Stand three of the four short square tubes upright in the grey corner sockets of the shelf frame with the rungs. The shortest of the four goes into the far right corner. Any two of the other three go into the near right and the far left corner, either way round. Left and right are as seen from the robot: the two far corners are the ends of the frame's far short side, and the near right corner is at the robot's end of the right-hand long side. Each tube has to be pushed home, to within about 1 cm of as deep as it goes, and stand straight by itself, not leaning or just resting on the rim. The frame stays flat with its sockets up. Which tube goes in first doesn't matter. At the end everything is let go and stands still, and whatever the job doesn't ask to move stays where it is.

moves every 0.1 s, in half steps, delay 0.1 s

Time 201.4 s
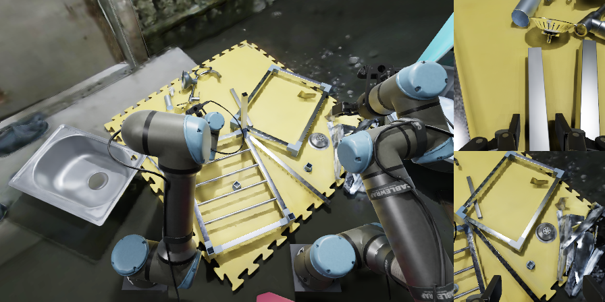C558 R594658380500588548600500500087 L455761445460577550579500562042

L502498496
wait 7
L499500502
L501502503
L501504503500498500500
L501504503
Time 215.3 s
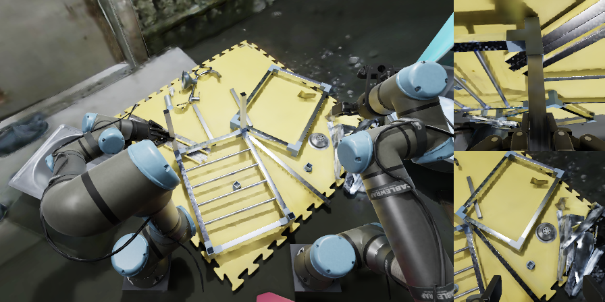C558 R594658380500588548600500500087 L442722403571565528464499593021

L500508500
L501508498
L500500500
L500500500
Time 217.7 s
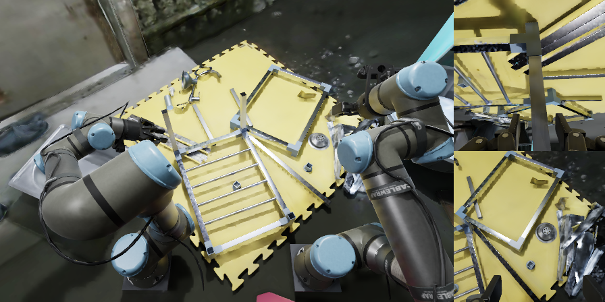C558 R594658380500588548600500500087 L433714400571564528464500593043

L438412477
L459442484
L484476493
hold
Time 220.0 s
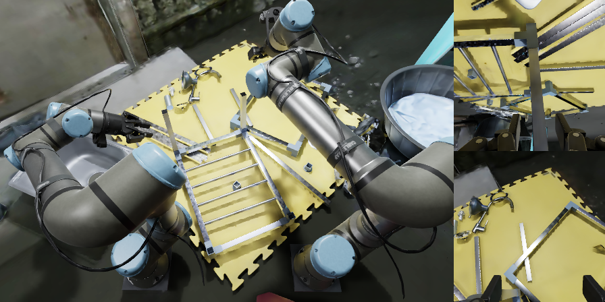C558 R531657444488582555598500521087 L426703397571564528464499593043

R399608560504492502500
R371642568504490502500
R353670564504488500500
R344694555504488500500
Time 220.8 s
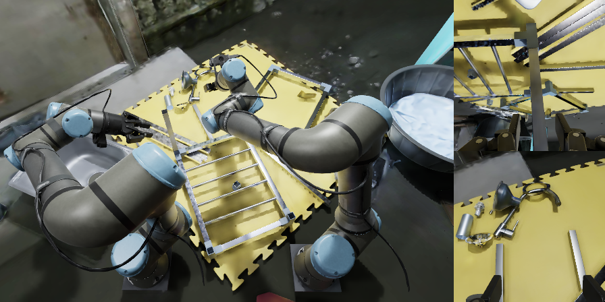C558 R483719461478578558594500535087 L426703397571564528464499593043

R402686474504488502500
R426658469502490501500
R449622473502492501500
R470576480
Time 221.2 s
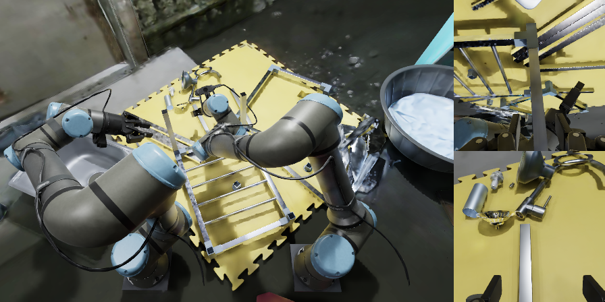C558 R469746457474577558591500540087 L426703397571564528464499593043

R487534490
R497510497
R499504497
R499504497
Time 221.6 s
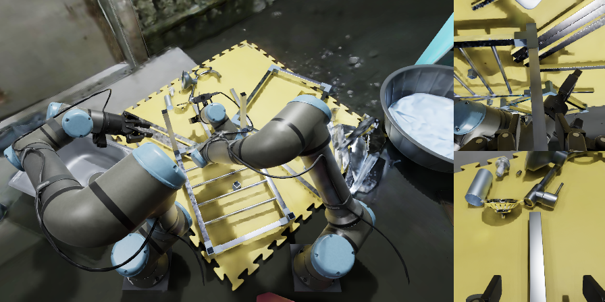C558 R466753455473577558591500542087 L426703397571564528464499593043

hold
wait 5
R500506500500500500460
R498512499500500500460
R499516497500498500460
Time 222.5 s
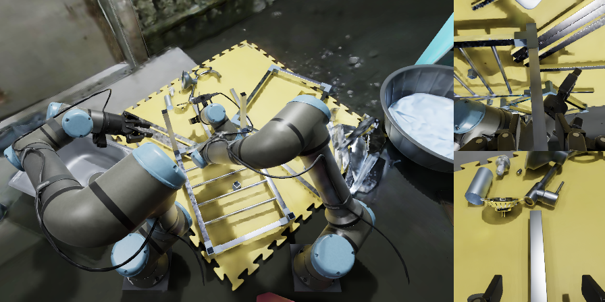C558 R466754455473577558591500542078 L426703397571564528464499593043

R497516497500498500472
R499510497500498500488
R500510500
R498508499
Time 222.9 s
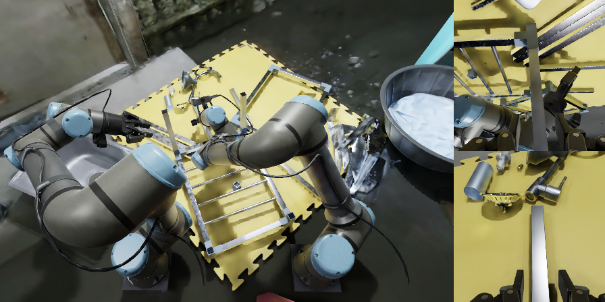C558 R466756455473577558591500542042 L426703397571564528464499593043

R499512497
R499508497
R500508500
R500506500
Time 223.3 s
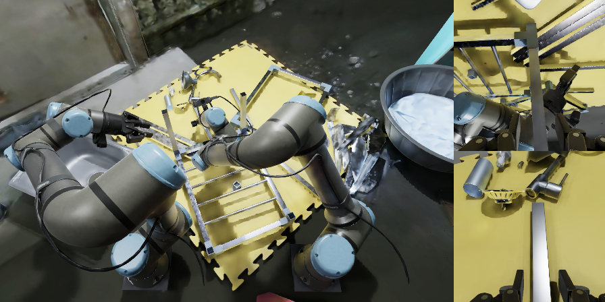C558 R466758455473577558591500542042 L426703397571564528464499593043

R500508500
R499506502
R500508500
R500506500
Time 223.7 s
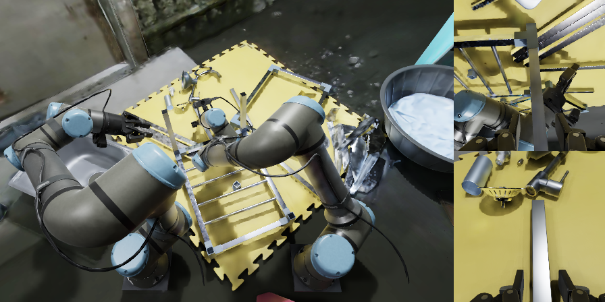C558 R466760455473577558591500542042 L426703397571564528464499593043

R499504502
R500506500
R500504500
R499502502
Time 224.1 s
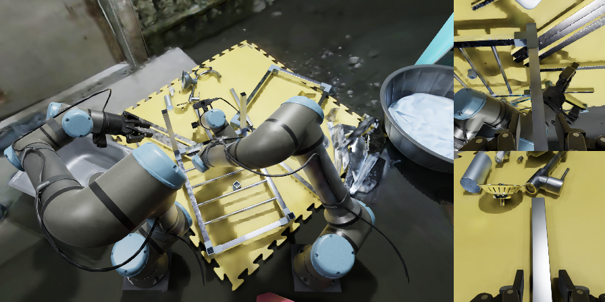C558 R466760455473577558591500542042 L426703397571564528464499593043

R500506500
R499506502
hold
R499504502
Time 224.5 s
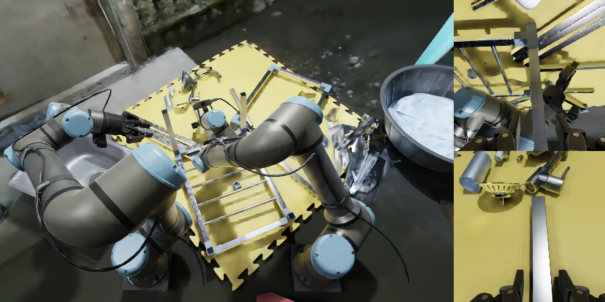C558 R466762455473577558591500542042 L426703397571564528464499593043

R499502502
R499502502
R499500502500500500460
R499500502500500500460
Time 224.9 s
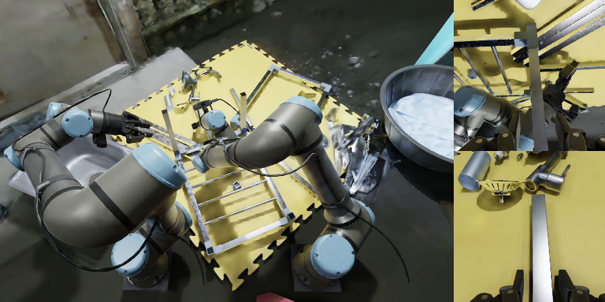C558 R466762455473577558591500542040 L426703397571564528464499593043

R500498500500500500460
R500500500500500500475
R500500500500500500479
R500500500500500500479
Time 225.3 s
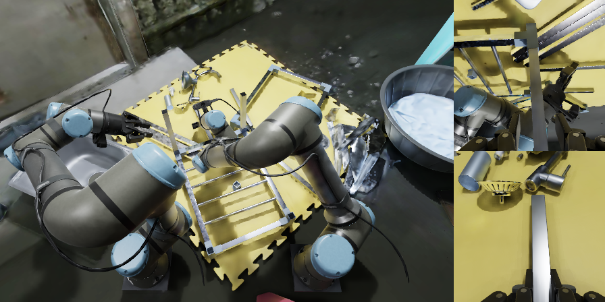C558 R466762455473577558591500542021 L426703397571564528464499593043

R500500500500500500479
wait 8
R498492504
R496486509504500502490
R494468513515500507490
R495456515525500513490
R495452511529500513490
R493452510531500514490
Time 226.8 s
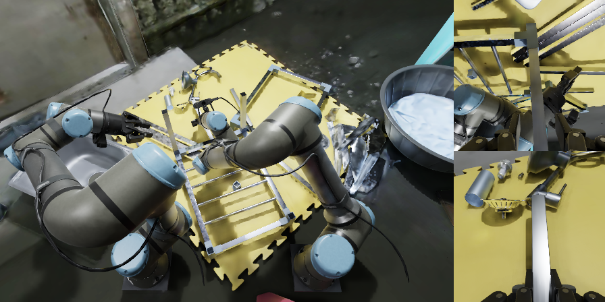C558 R465756457469569565591500542021 L426703397571564528464499593043

R496444505522500510490
R499438502515500507490
R511422485498504504490
R520414470491506505490
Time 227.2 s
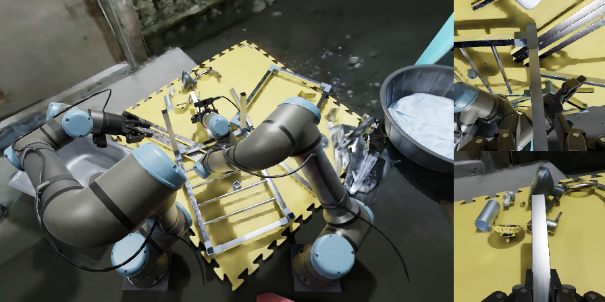C558 R465744458466558574591500542021 L426703397571564528464499593043

R534404449482512505490
R538402438478512505490
R543398432475516506490
R543398432474514508490
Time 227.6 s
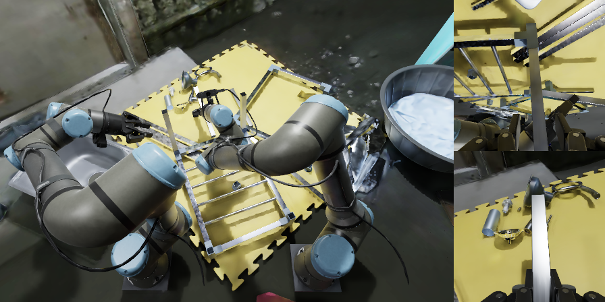C558 R472727448470567568594508534021 L426703397571564528464499593043

R543402434475514506490
R542404435475514506490
R543404434475516506490
R543400432475516506490
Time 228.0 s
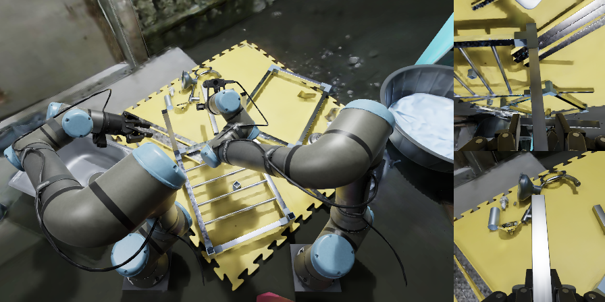C558 R479710436473576559596517523021 L426703397571564528464499593043

R543398432475514506490
R543396434475514506490
R543398434475514506490
R544398434475516506490
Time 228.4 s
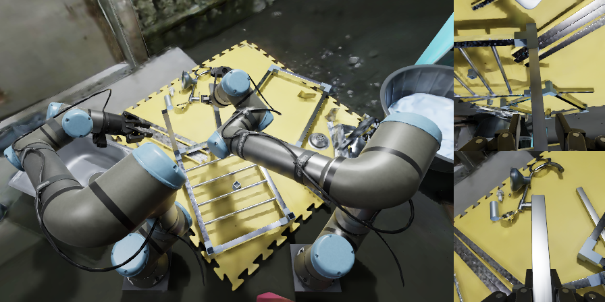C558 R486694425475583550597522512021 L426703397571564528464499593043

R544398434477516507490
R546398435476516509490
R544400434477516507490
R544404436475514506490
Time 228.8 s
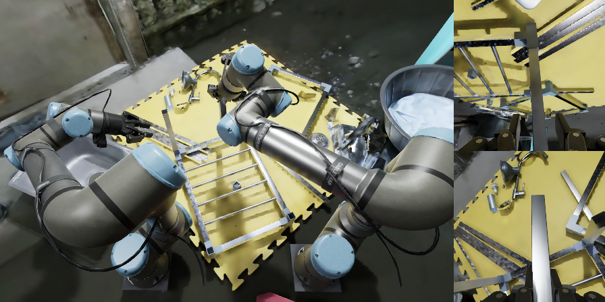C558 R496674411475590537596528497021 L426703397571564528464499593043

R544402434475514506490
R544400434474514508490
R545398433475516506490
R544398434475516506490
